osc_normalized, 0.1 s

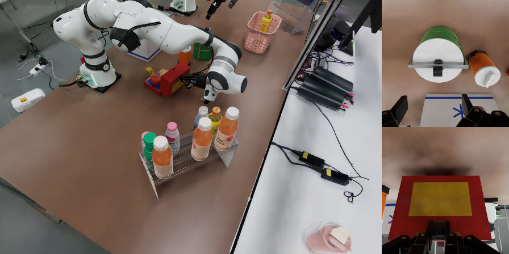R 471 -399 137, -90 16 -41, -18 -98 0, 19. L 409 23 279, -37 1 -93, 4 -100 -2, 80. Camera 867 -1152 877, -24 54 -81, 88 47 5

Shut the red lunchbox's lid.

[-0.026, 0.002, 0.015, -0.011, -0.043, 0.000, 1.00, 0.000, 0.000, 0.000, 0.000, 0.000, 0.000, -0.82]
